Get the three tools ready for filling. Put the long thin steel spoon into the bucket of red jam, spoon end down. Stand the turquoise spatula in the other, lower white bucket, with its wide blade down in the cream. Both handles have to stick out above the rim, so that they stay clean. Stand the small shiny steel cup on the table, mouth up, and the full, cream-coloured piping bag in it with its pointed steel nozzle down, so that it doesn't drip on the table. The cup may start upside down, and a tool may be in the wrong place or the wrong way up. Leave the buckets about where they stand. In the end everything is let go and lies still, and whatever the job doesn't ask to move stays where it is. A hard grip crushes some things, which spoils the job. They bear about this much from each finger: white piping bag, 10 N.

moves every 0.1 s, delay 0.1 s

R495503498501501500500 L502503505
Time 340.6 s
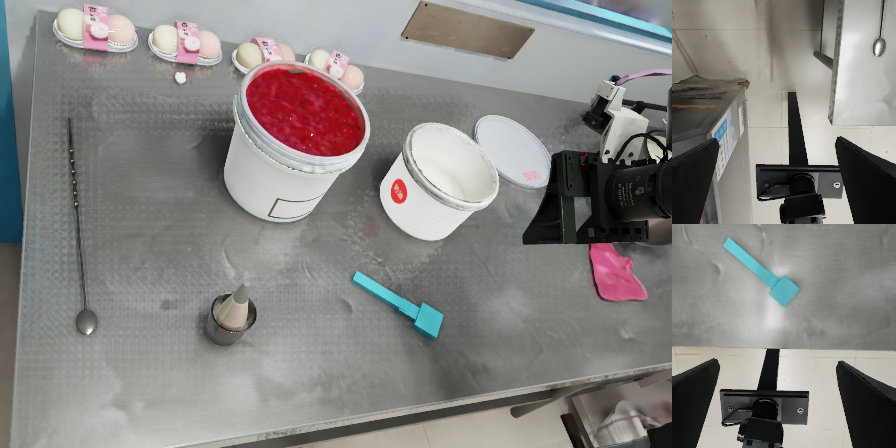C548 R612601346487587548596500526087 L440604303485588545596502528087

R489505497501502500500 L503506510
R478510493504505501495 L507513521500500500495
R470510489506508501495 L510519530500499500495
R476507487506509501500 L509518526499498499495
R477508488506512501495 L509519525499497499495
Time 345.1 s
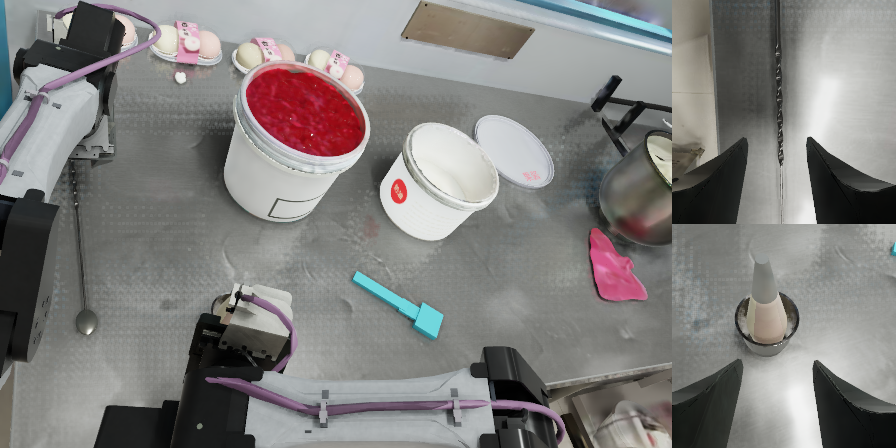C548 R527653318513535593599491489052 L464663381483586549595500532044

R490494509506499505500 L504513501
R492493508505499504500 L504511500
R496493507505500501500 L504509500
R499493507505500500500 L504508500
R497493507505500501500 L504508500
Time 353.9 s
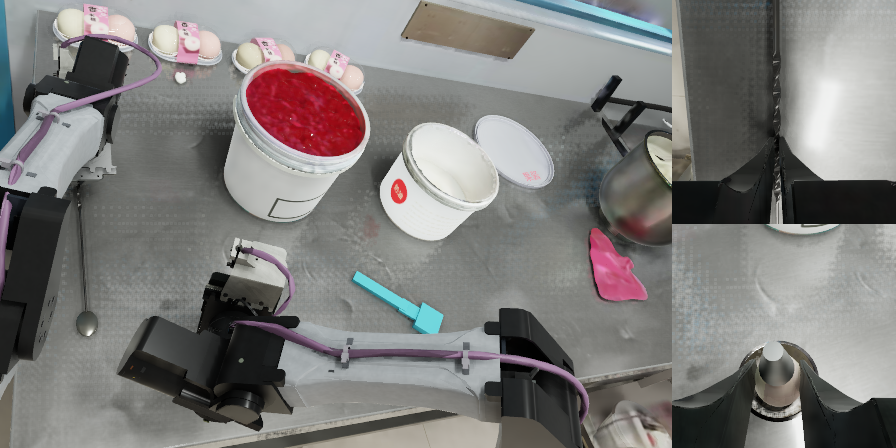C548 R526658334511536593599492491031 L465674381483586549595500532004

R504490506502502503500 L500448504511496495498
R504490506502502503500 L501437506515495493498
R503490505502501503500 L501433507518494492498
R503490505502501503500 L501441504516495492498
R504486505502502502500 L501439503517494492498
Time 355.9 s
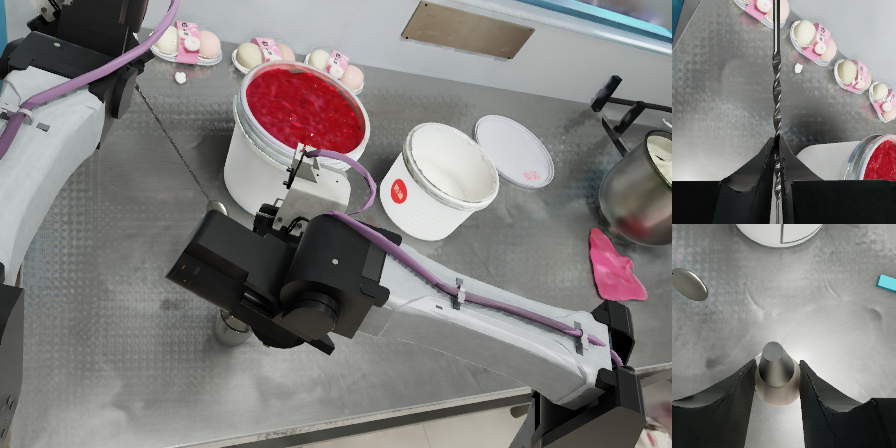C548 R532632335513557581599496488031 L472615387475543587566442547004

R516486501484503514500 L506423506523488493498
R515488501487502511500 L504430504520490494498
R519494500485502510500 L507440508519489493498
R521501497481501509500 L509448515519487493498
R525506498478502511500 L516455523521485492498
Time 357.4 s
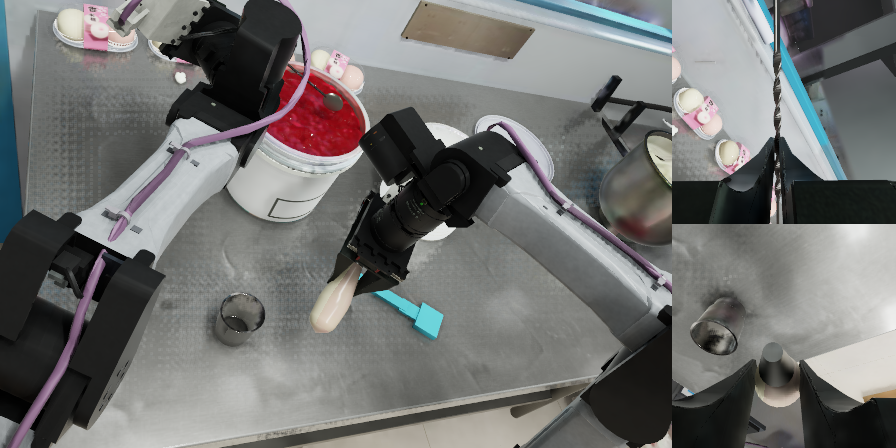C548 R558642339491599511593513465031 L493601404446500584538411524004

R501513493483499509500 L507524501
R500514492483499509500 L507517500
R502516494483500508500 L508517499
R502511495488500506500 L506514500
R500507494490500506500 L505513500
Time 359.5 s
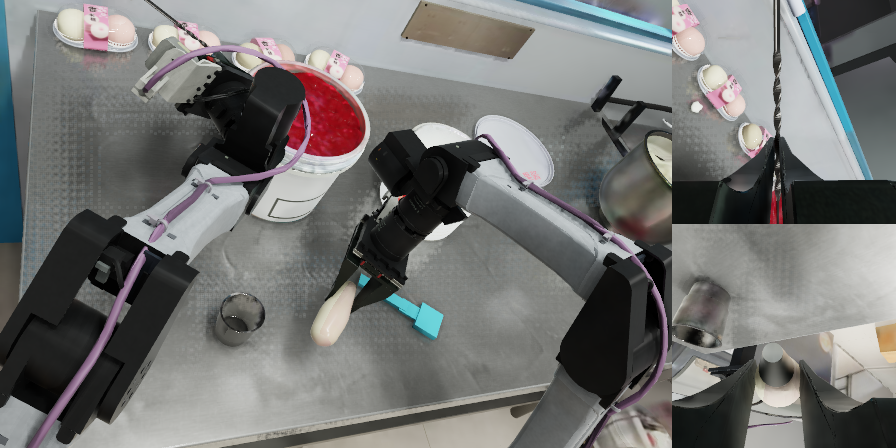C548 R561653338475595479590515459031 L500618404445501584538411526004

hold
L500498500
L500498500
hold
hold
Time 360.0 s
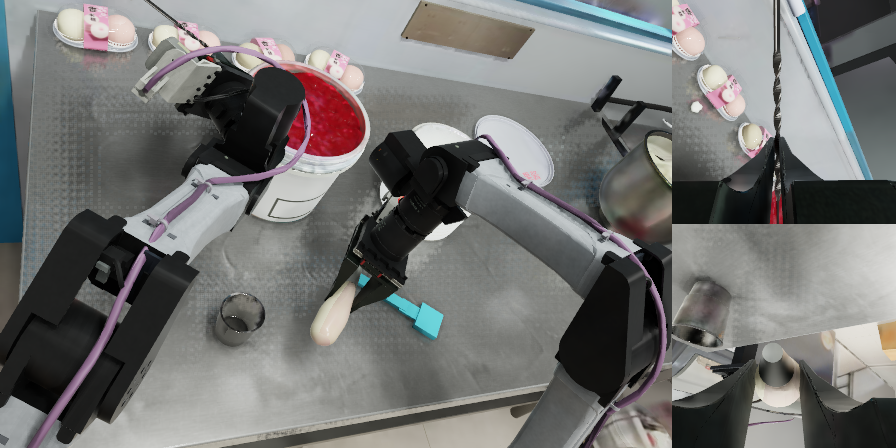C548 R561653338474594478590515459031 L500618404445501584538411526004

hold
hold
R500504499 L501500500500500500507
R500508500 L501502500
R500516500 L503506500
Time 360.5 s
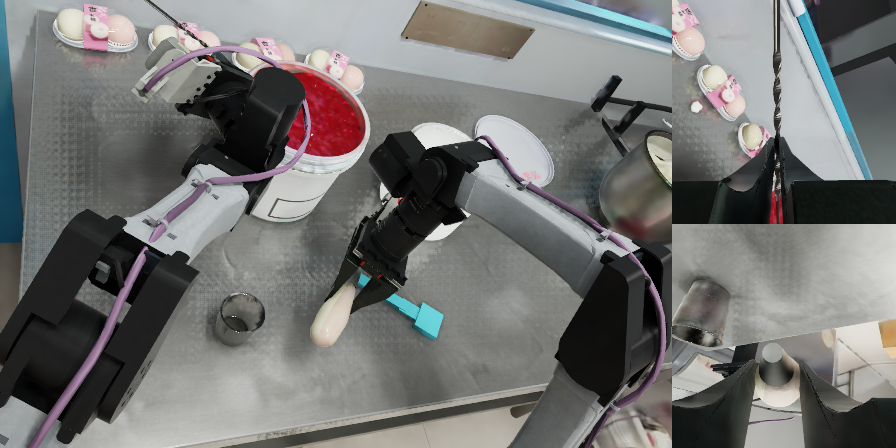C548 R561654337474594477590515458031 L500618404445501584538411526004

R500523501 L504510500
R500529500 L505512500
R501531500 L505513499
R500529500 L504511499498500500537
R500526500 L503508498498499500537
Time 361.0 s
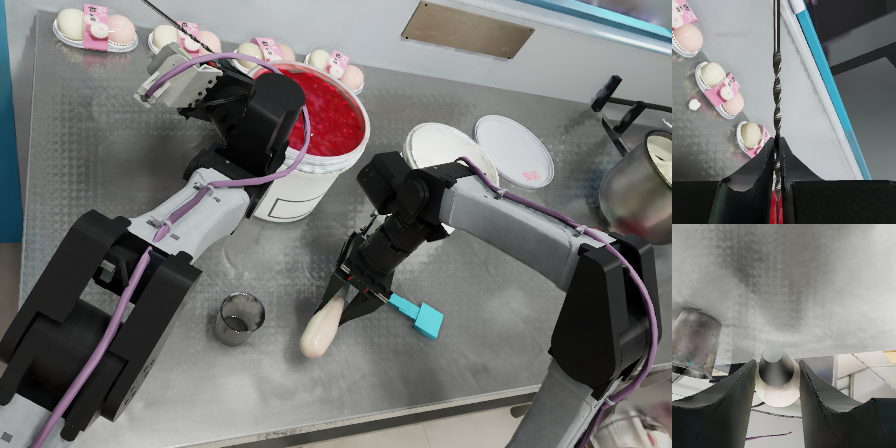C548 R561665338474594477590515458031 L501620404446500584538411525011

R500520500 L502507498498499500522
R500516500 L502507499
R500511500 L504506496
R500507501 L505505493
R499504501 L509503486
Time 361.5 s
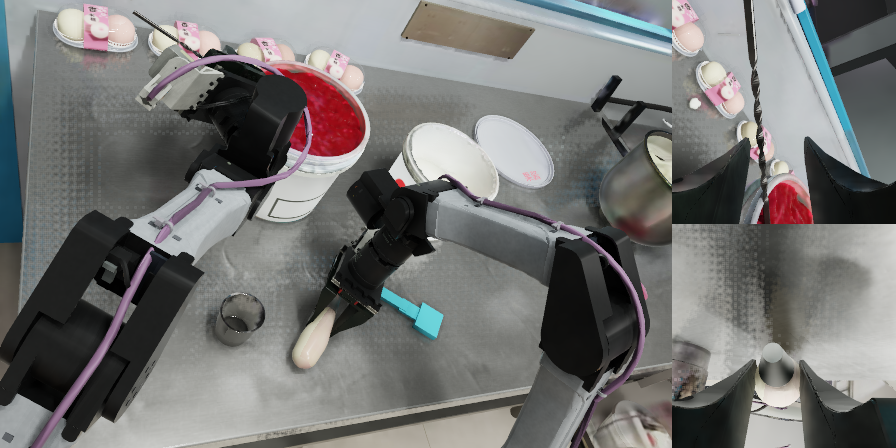C548 R561672337474594477590514458031 L501620404445500584537411525040

R499502502 L512499481498501501500
R499501502501500500530 L515488474500502501500
R499500502501500500530 L516473470501502502500
R499500501501500500517 L516463466502504503500
L516463465501506505500
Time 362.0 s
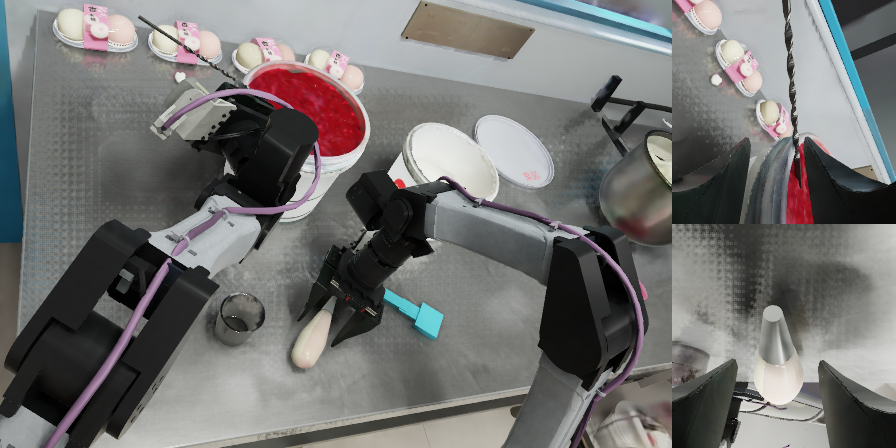C548 R561673337474594477590514458060 L508627397448504585541414529040

L516472465498508509505
L517480467496510511505
R501495503 L519485468494512513505
R503491504 L521486469494514514500
R506478507 L522486470495515514500
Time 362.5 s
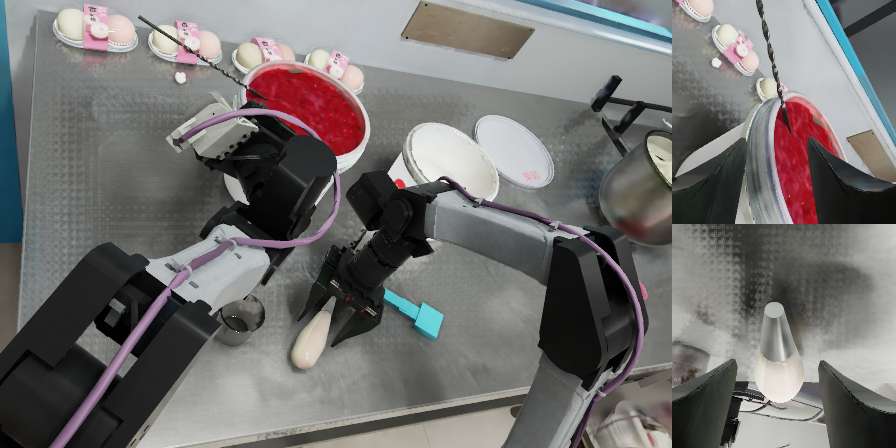C548 R561673337474594477590514458060 L515623384457503590554420528046

R508465511 L522487470495516513500
R506455518507496502500 L522490470495516513506
R506452521512492504500 L522492470495516513506
R507456518516487504500 L523494470495516514506
R509462516518483504500 L523496470494516514500
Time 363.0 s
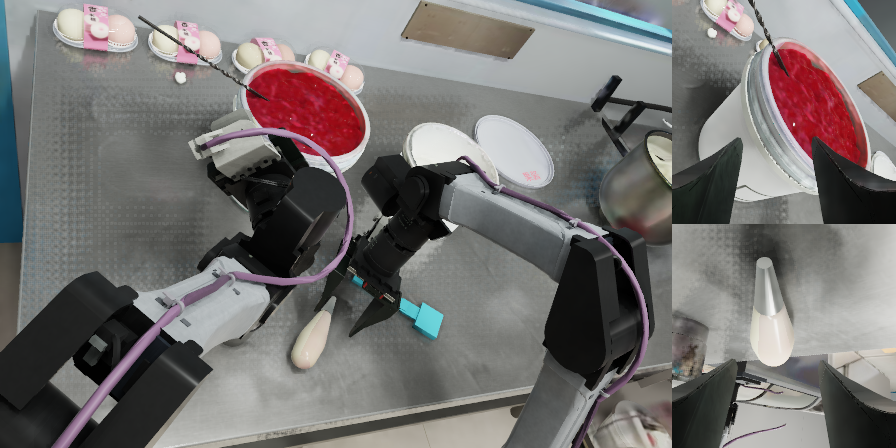C548 R565663338475593474591513461060 L524625374474506596570433523052

R512469515519479503500 L523497469494516514500
R515474514520477503500 L522497469495517514500
R518477515520476502500 L522497469495517513505
R519479516521475502500 L521499470495516513505
R519482519521475502500 L521499470495516513505
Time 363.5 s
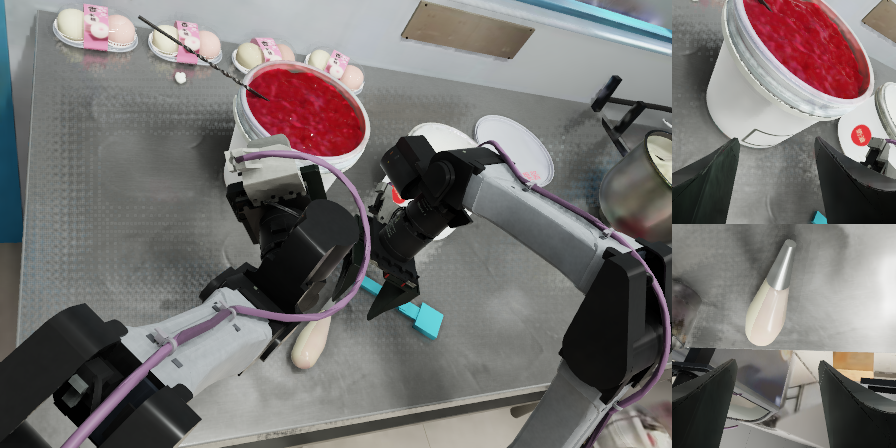C548 R568656341475595482596523487060 L533629363491513599584448514057

R519485519521475502500 L521501470495516513500
R518488521521475502500 L521501470495516513500
R518490520520474502500 L520501470496516513500
R518493518519474501500 L520502470496516512505
R517495517519474500500 L519503471496516512505
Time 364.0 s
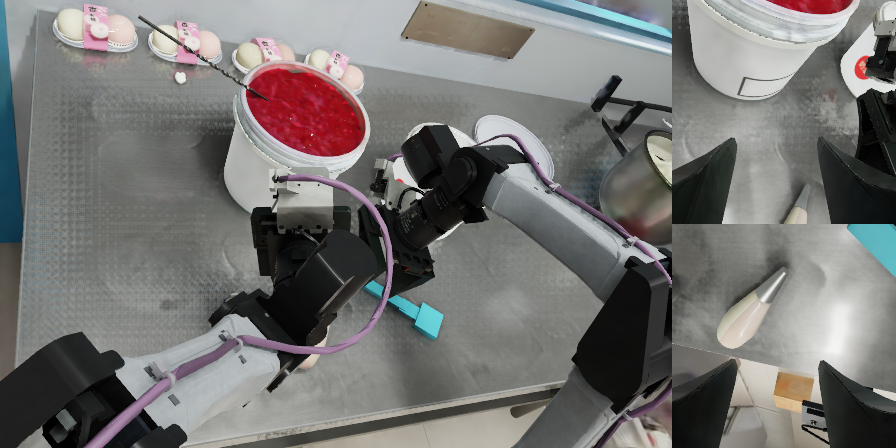C548 R574655347473596495594528521060 L543635352507523597594465501061

R516496517519475500500 L518504471495516512500
R515496517518475500500 L518505471495516512500
R515496517518475500500 L518505472496516512500
R514496518518475500500 L518506473496517512500
R513497517518475501500 L516509474496516512500
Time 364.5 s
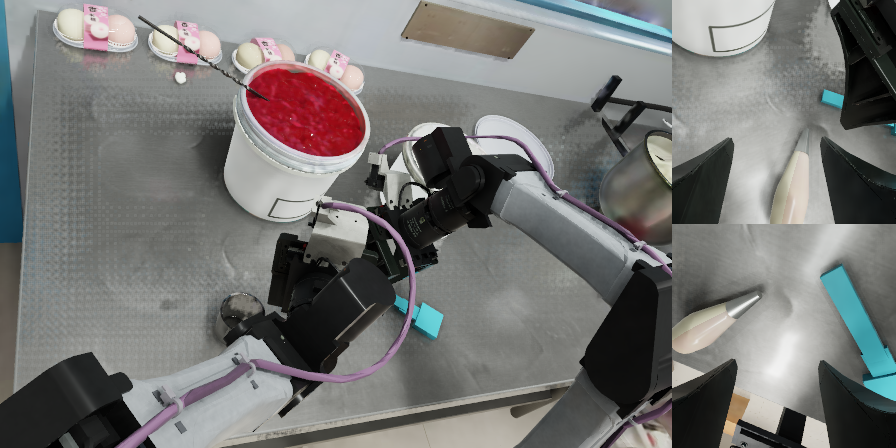C548 R578658353470595504582524553060 L551642342521535591597480485065

R512497517518475501500 L516511475496516512500
R510499514518474501500 L514515478496516511500
R507498512517475502500 L512518481495515511500
R504495508513481502500 L507517486496512509500
R503495507512483502500 L506519489496510508500
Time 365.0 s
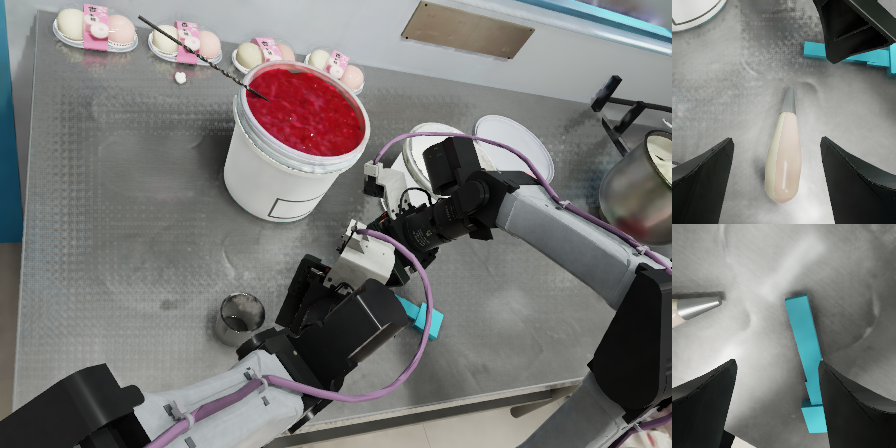C548 R583662359466593512562512577060 L557648335532544584595492469065

R502496506512484503500 L505518491497509507500
R501497505511485503500 L504519491497508507500
R500494504508489502500 L503515492498506506500
R499494504507491502500 L502513492498505505500
R499495504507493502500 L501512493498505505500
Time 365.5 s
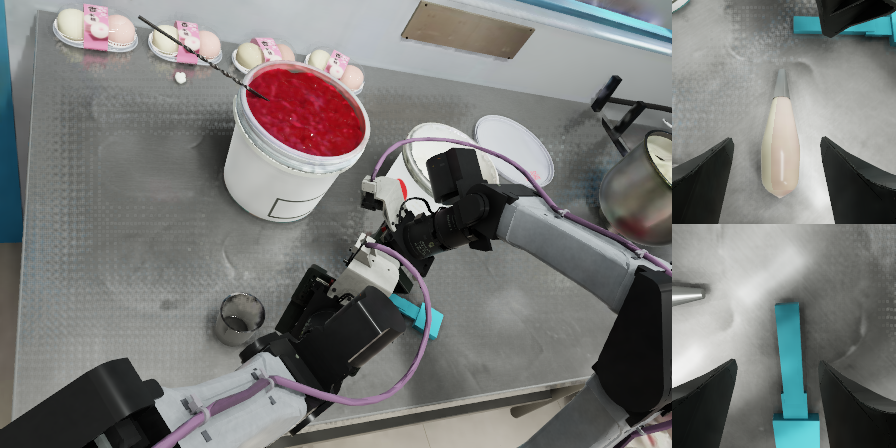C548 R584665360463592515548506588060 L559654333535548580592497461065

R499497503507493502500 L501513494498505505500
R499497502506494502500 L500514494498504504500
R499496502506495502500 L500513494498504504500
R499496503505497502500 L500512495498503503500
R499493502504498502500 L499509495499503502500
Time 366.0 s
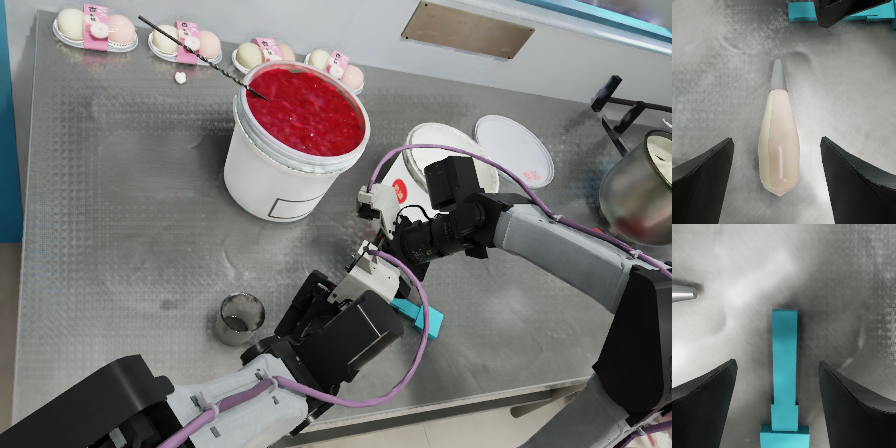C548 R584668360461591516541502591060 L559657332536551578591499458065

R499491503504499502500 L499507496499502502500
R498490503503499502500 L499506496
R498490503503500502500 L499505496
R498489503503500502500 L499504496
R498489502503500502500 L499504496
R498490503503500502500 L499504496
R499490503503500502500 L499504496
R499490502503500502500 L499504496
R499490502503500502500 L499504496
R498490502503500502500 L499504496
R498489503503500502500 L499504497
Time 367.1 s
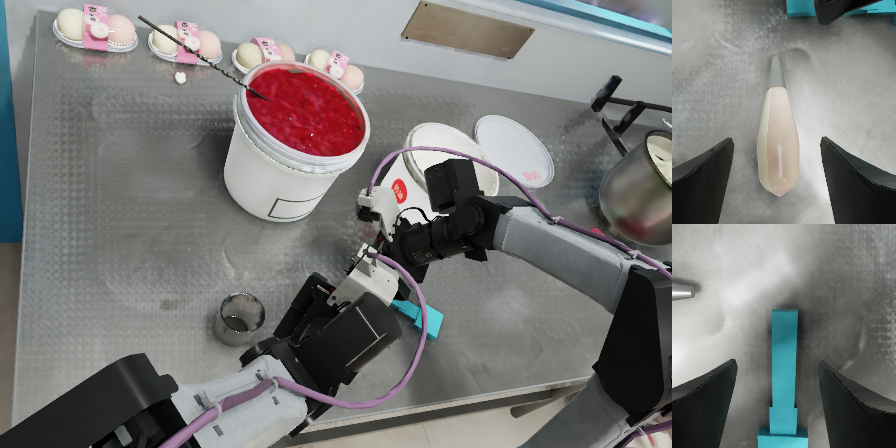C548 R584669360460590516540502592060 L560658332537551578590500457065

R498489503503500502500 L499503497
R498489503503500502500 L499502498
R498489503503500502500 L499502498
R498489503503500502500 L499501499
R499490503503500502500 L499501499
R499492502
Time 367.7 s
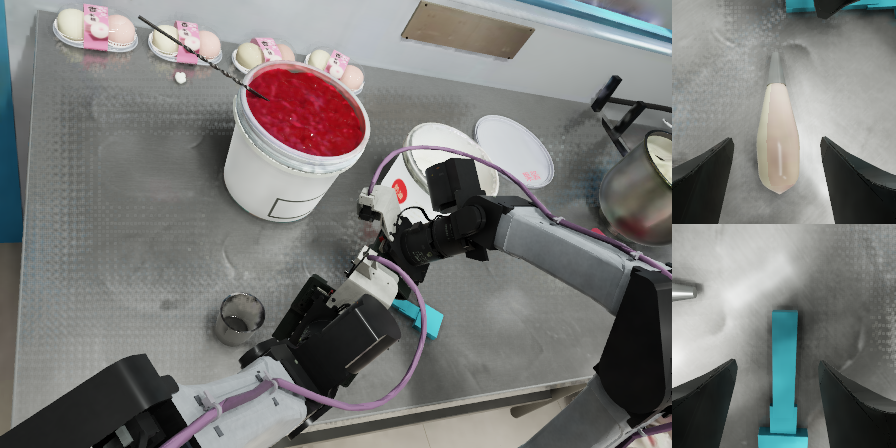C548 R584668360459590516540501592060 L559659331537552577590500457065

R499496502
R499498501
R500498501
R500498501
R500498501
R499498501
R500498501
R500498501
R500498501
R500498501
R500498501
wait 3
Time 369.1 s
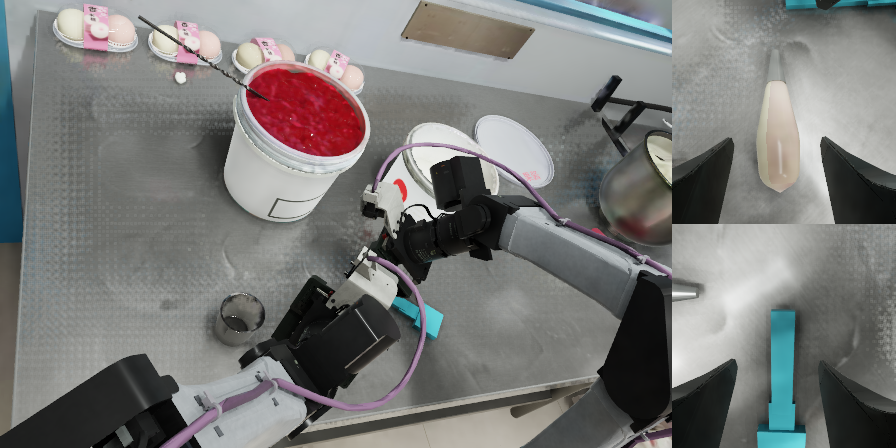C548 R584667361459589518540501592060 L559659331537552577590501456065

hold
R499502501 L500502500
R499504501 L500505500
R499510502500501500500 L500512499500499500500
R500516501 L500518500500498499500
R501522498 L500527499500497500495
R502527495496502498500 L499532498499496501495
R502529494495502498500 L498529499499496501495
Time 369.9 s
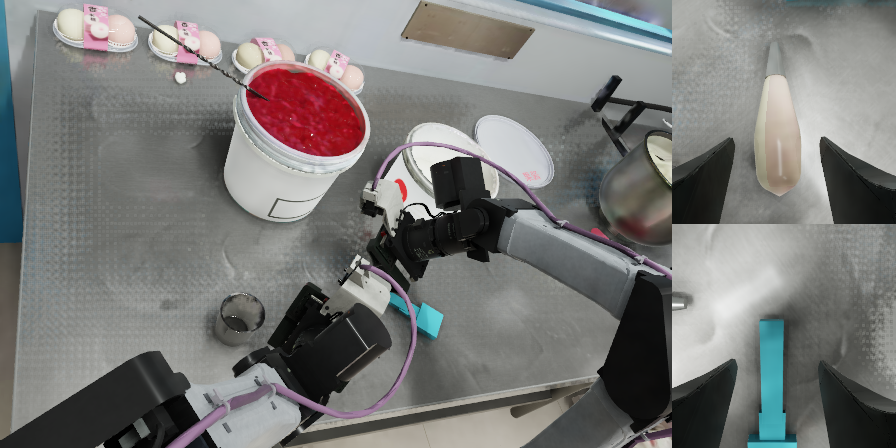C548 R583667363457588522540496591060 L559664330537552577590501456062

R503530492494502498500 L498524500500496500495
R503526492494502498500 L499516501500496499495
R503522493494502498500 L499512501500497499500
R503519493495502498460 L500507501500497499495
R502518493495502498460 L500505501500498499495
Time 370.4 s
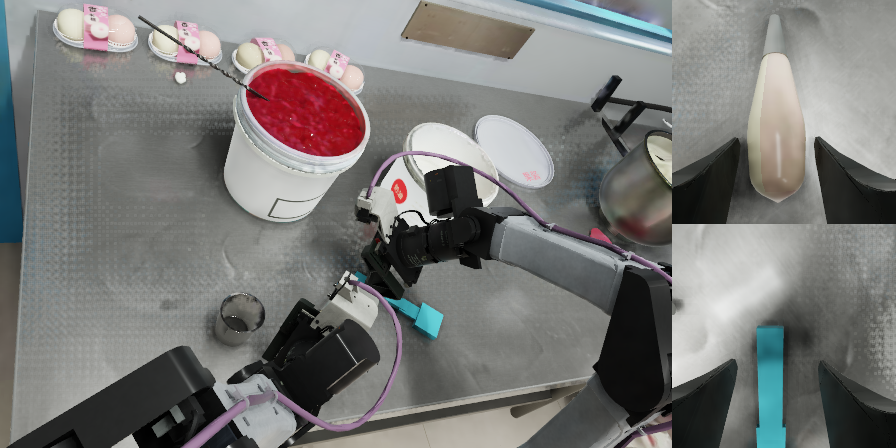C548 R583672363457588522540496591052 L559672330535553577591501458055

R503517493495502498460 L500505501500498499495
R503516494495502498479 L500505501
R502516493495502498491 L500505501500498500495
R502516493494502498500 L500505501500498500495
R503516493494502498500 L500505501500498500495
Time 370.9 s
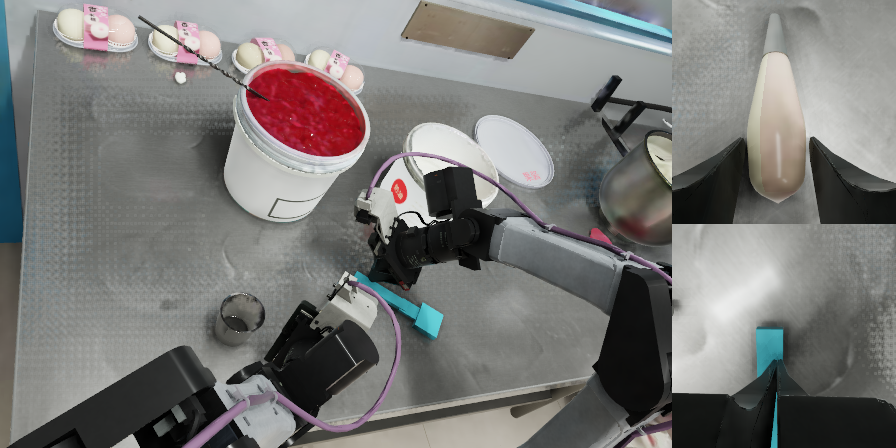C548 R583672363457587522540496591000 L559672330535553577591501458047

R502516494495502498500 L500505501500498499495
R502515494495502498500 L500505501500498499495
R503515494495502498500 L500504501500498500495
R503512493495502498500 L500504501500498500495
R502508494495502498500 L500503501500498500495
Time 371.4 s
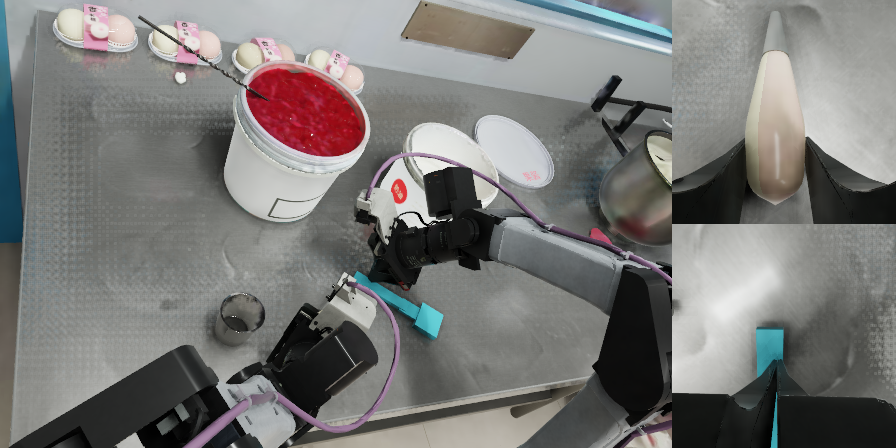C548 R583672363457587522540496591000 L559673330535553577591501458039

R503500495496502499500 L500504501500498500495
R503491496497503500500 L500504501500498500495
R502478502501504502500 L500504501500498500495
R502466507505505504500 L500505501500499500507
R501455514509507507500 L500500501
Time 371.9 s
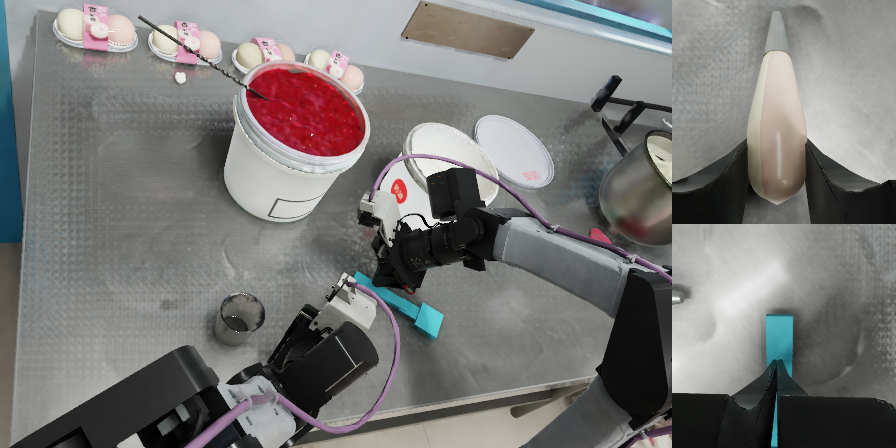C548 R585670361458588521541498591000 L559673330535552578591501459036

R501452516510508508500 L500496501
R500466512507506506500 L500495501
R500466513507507507500 L500485501500500502500
R502464516508508509500 L500475501500502504500
R504454522511509511500 L501466502501506507500
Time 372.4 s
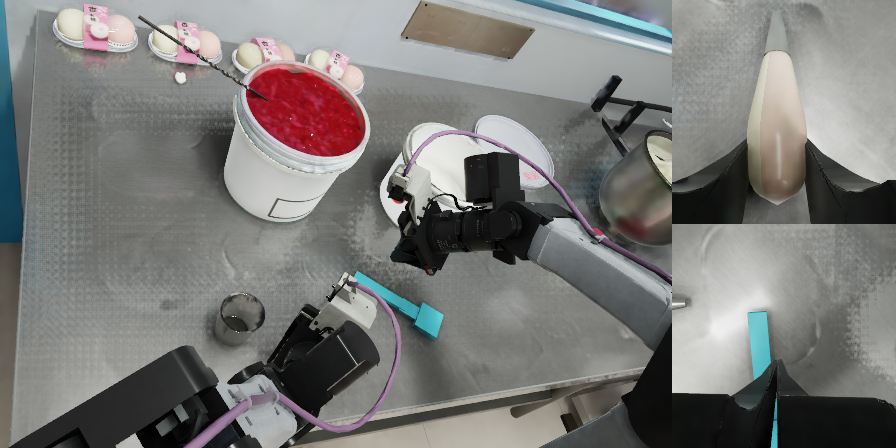C548 R586656365453581535548491587000 L558673329533555577591503458036

R504447526513509513500 L504458505502510509500
R503449526513508513500 L506452507503513510500
R503453525511508513500 L507448510505515509500
R501465518507506510500 L509451512507512505500
R501465518507506510500 L508452512507512505500
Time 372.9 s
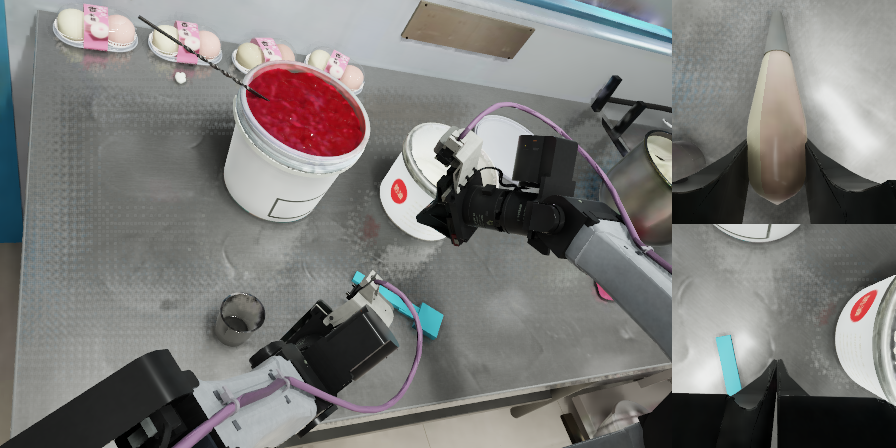C548 R589638374447566553558483579000 L555668326530567568582518446036

R502462521509506511500 L504454511505513508500
R503465519508506509500 L504456511505511506500
R504463520508506510500 L504452513506512505500
R504461522509506511500 L501451513506513507500
R504466520507505510500 L501454513506511505500
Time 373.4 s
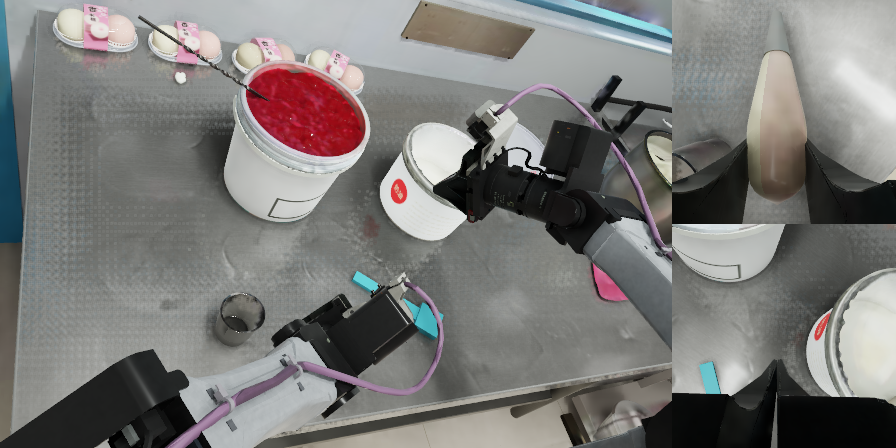C548 R591627382444553564565481573000 L554663325528574561568530433036

R504466521507505510500 L500453514507511505500
R505465525507506511500 L498454512506512507500
R505470523506505510500 L498456513506510505500
R505475526505505511500 L499455514506511505500
R506479531504506512500 L495456512505512507500
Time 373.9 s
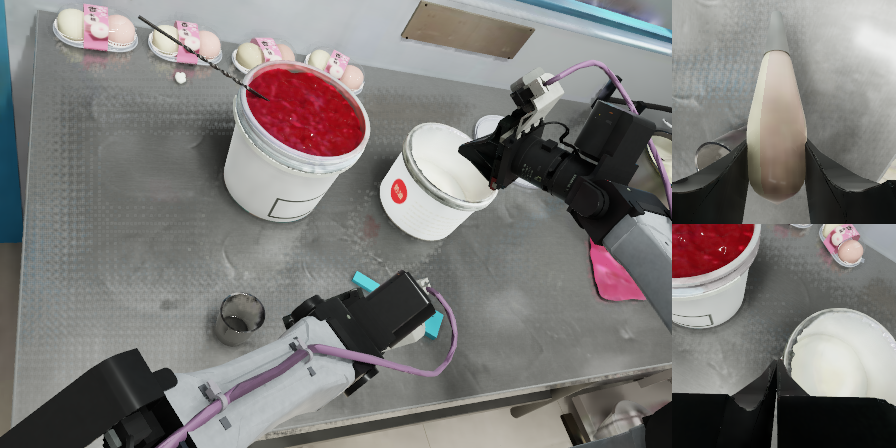C548 R594612390443537574572478566000 L552657325524579556552539424036

R505485528502505511500 L497459512505511505500
R507485530502506512500 L497460512506511506500
R507483534504506512500 L494461511505512508500
R507487531502505511500 L496464511505510507500
R508490532501505512500 L495465512505511507500
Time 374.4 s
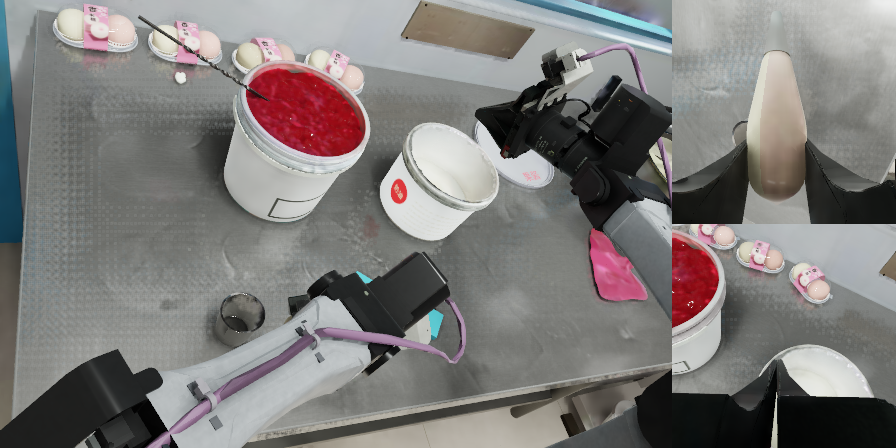C548 R597602400445521581578480559000 L548650324519583552533544417036

R509489537503506513500 L493467511504512510500
R507492533502505511500 L493472511504510508500
R508498536501506512500 L493473513504511509500
R509499542503507513500 L489475512503511512500
R510502537501506512500 L491477513504509510500
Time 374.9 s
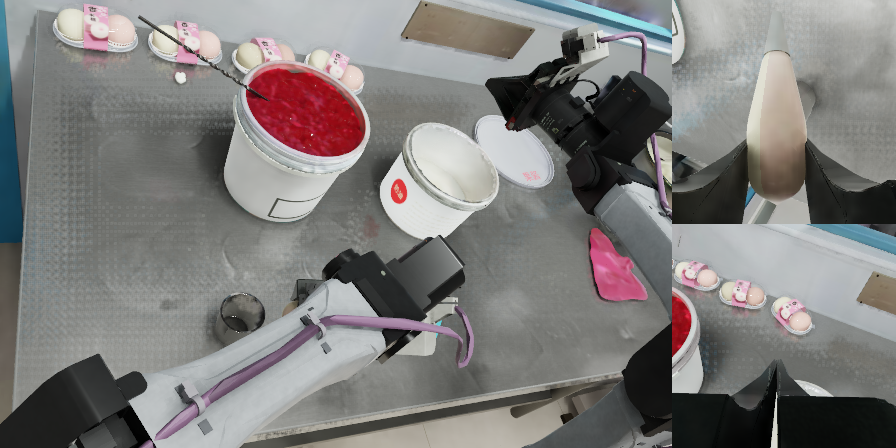C548 R600596412446505584583484554000 L545642323514587548512546412036

R510512538500507513500 L491476513504510511500
R512513541502508514500 L487475512503512514500
R512521542502509514500 L485474512503514517500
R512531540499509514500 L485473512504515517500
R510537534498508512500 L484473512504516518500
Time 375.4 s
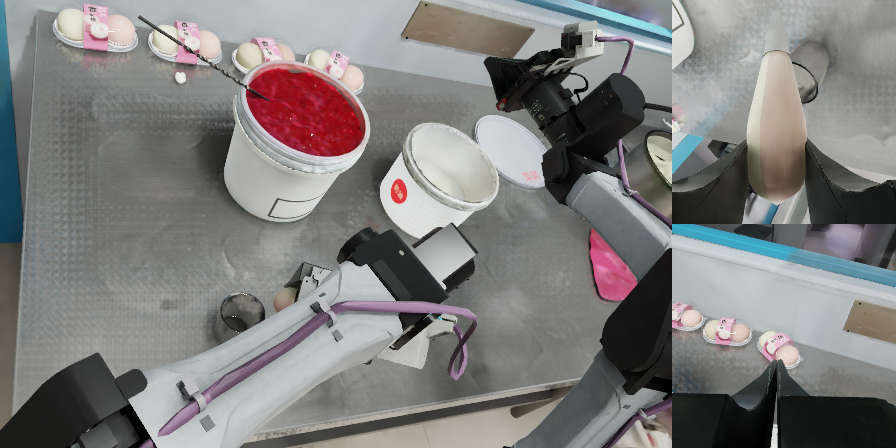C548 R602597425450490586586489549000 L539637323504590544488544411036

R509539529498507510500 L483473512504516518500
R507541521497506508500 L483474512504516518500
R505546517495505506500 L482475511503516518500
R504553514493505505500 L481479511503517519500
R503558513492505504500 L482482512503516519500
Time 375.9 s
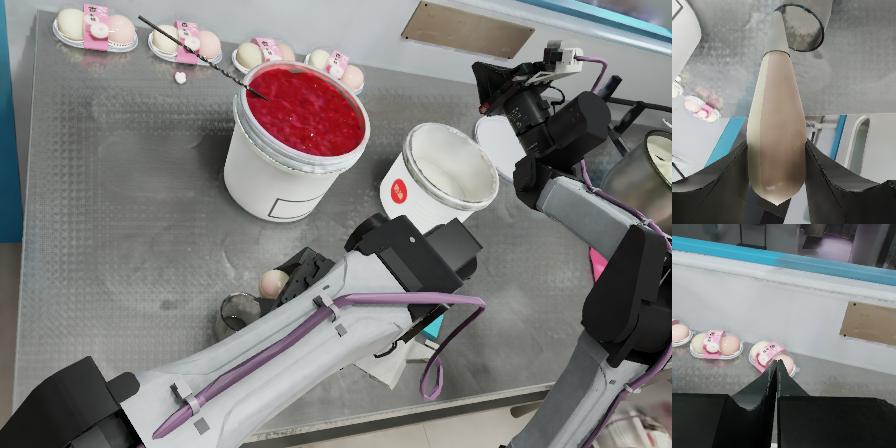C548 R603605432453482587588493546000 L532631323490590543459536416036

R503551511492504504500 L486485511503512513500
R502547510493504503500 L487491510503510513500
R501542509494504503500 L487496509502510513500
R501543509494504503500 L486499507502509513500
R501540508493504503500 L489495507503506508500
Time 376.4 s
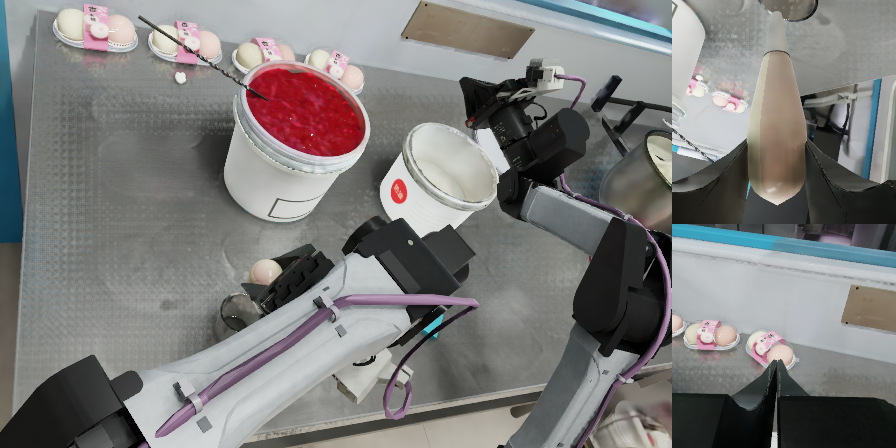C548 R604614433454482587589494545000 L528631324481587545439525425036

R501539508493503503500 L492494507503505506500
R501535507494503503500 L494494507504504505500
R500536507494503503500 L494495506504504505500
R499538507493503503500 L494496505503503505500
R500536506493503503500 L494494504503502503500
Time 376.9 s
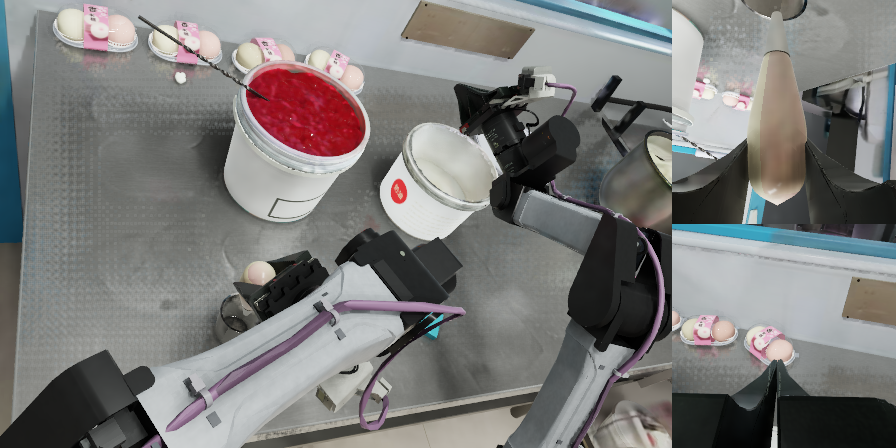C548 R604618434455483587589494545000 L527634325476586546431518430036

R500535506493503503500 L495494505503501502500
R500535506494503503500 L496496505503501502500
R500534506494503503500 L496494505504501501500
R500533506493503503500 L496494504503500501500
R500530506493503503500 L495492504503500500500
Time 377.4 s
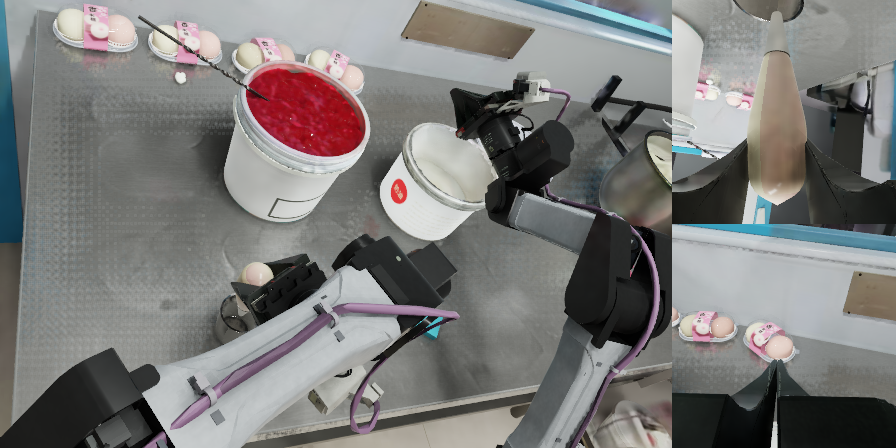C548 R604621434455483587589494545000 L526635326475585546429516431036

R500528505494503503500 L496490504503499500500
R500528505494503503500 L496490503503499500500
R500528505494503503500 L496490504504499499500
R501528505493503503500 L496490504504499499500
R501528505493503503500 L495491504503499499500
R501524505494503503500 L495490503503499499500
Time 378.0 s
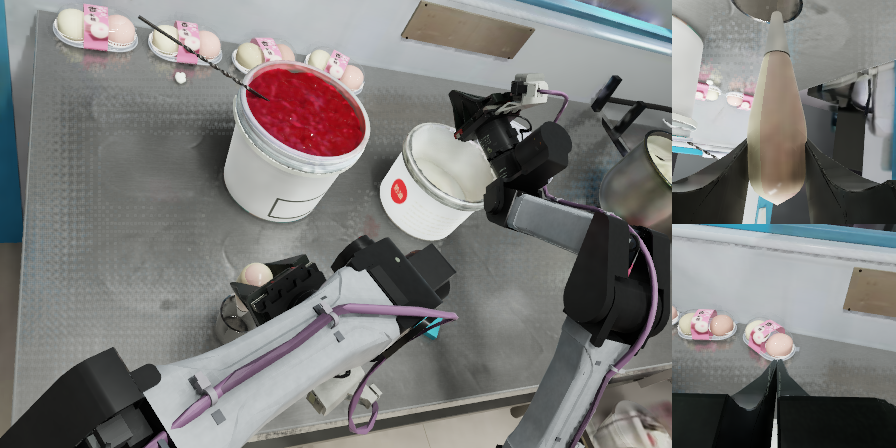C548 R604623434455484588589495545000 L526636326475585546429516432036

R501519504495503503500 L496490503503499499500
R501518504496503502500 L496490503503499499500
R501518503496503502500 L496490503503499499500
R501518503496502502500 L496490503503499499500
R500518503496502502500 L496490503503499499500
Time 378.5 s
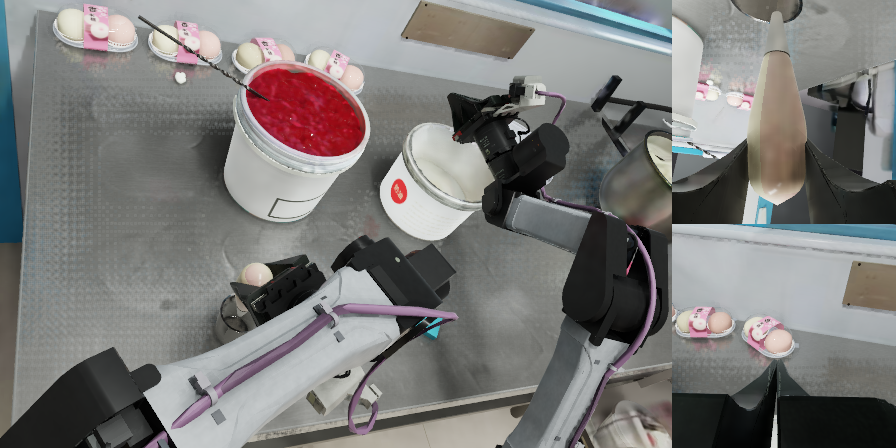C548 R604624435456484588590496544000 L526636326475585546429516432036

R500517503496502502500 L496490503503499499500
R500517503496502502500 L497490503503499499500
R500517503496502502500 L498491502503500499500
R500517503496502502500 L498491502503500499500
R500517503496502502500 L498492501
R500515503496502502500 L499493501
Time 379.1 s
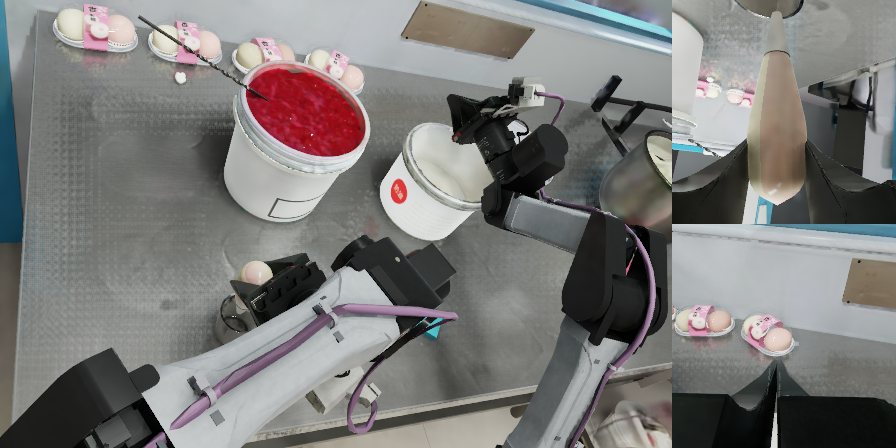C548 R605625435457485589590497543000 L526635326474584547429516432036

R499509502 L499494501
R498503501 L499495501
R497501500 L499495501
R497501500 L499495501
R498501500 L499495500
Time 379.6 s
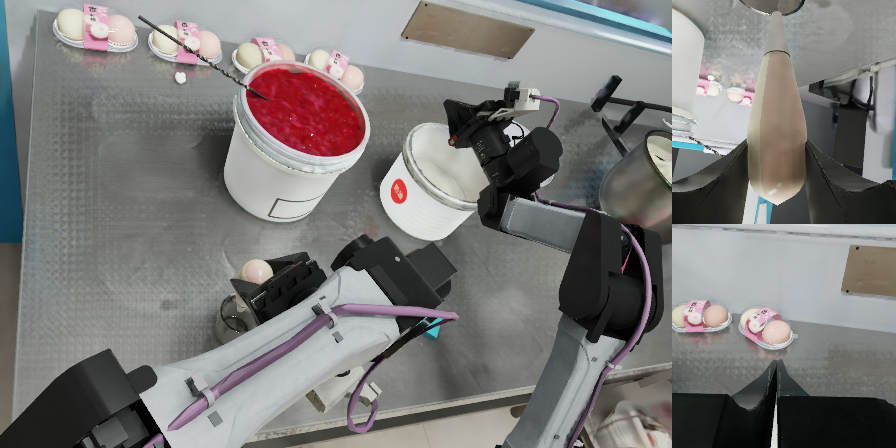C548 R605628436458487590591499542000 L526634326474584548429517432036

L499496500
hold
hold
hold
R497501495499499498514 L500504501
R494502490498498497506 L500507501
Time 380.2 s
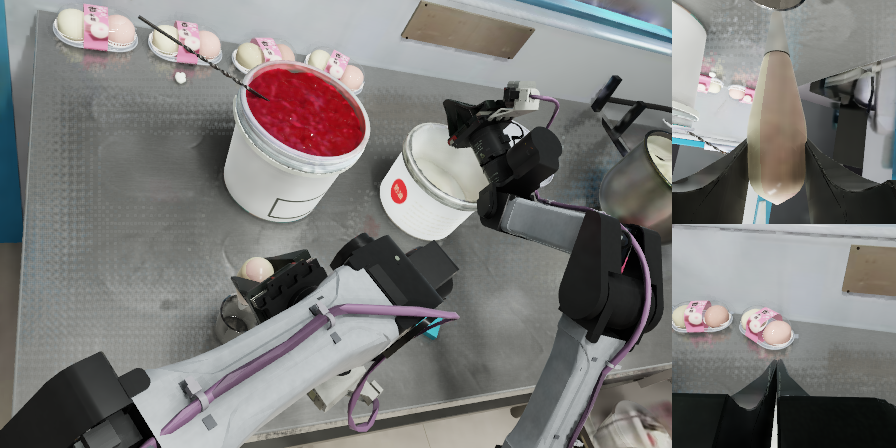C548 R605628435458487590591499542001 L526633326475584549429518432036

R489501478495495493507 L500517502
R484491468495493489500 L500524502
R479474460498491486511 L500529503
R476461458501489484508 L499530503
R479462464503489486505 L499527502
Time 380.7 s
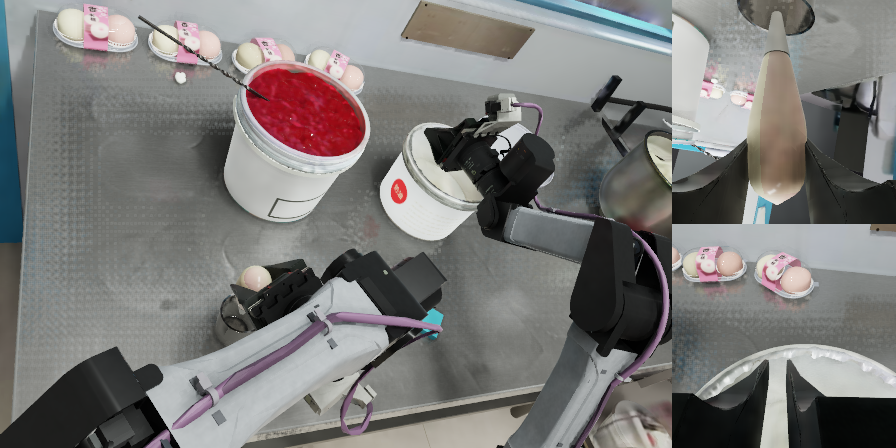C548 R601638425455508589589502545014 L527640328477583550429521433036

R480469465502489486509 L498528502497499502500
R480478462499488485509 L500529503497499502500
R482480466500489487505 L499529502497499503500
R482476466502488487508 L499530501496500503500
R482479462500488487508 L499531501496500504500
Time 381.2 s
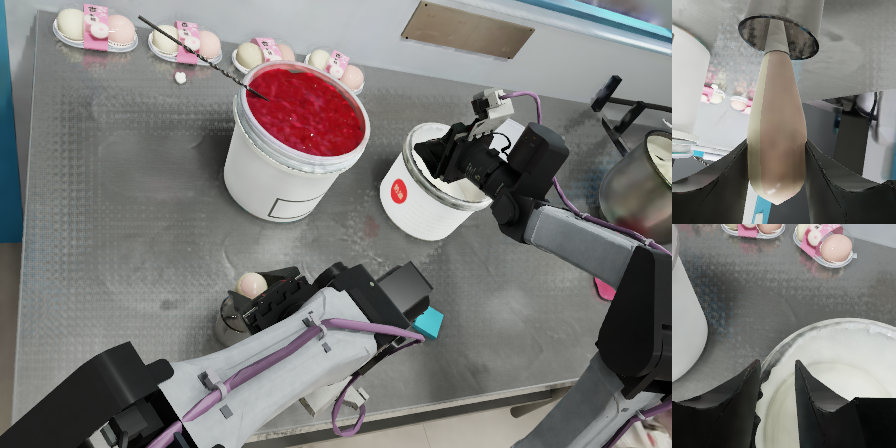C548 R593636411448527581583494555027 L527646329478583551430523433036

R484480467501489489505 L500527501496500504500
R485481467501489489508 L499525500496499504500
R487487464498489488508 L499523500496499503500
R489487469500490489505 L499521500497499503500
R490488471501490489508 L499519500497499503500
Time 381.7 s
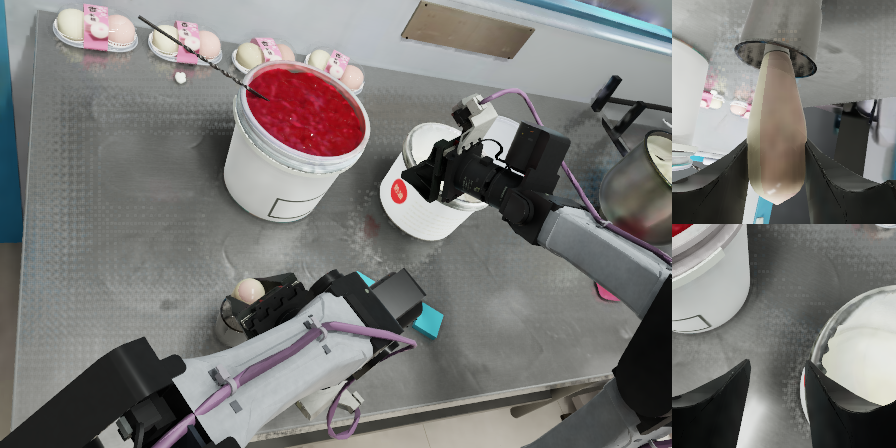C548 R587638396444545569575492566040 L528649329477583551429522433036

R493494468498490488508 L498519500496499503500
R494494473499492490505 L498518500497499503500
R495495474500491489506 L498517500497499503540
R497500471498491489506 L498517499496499503540
R498498476499491490500 L498517499496499503535
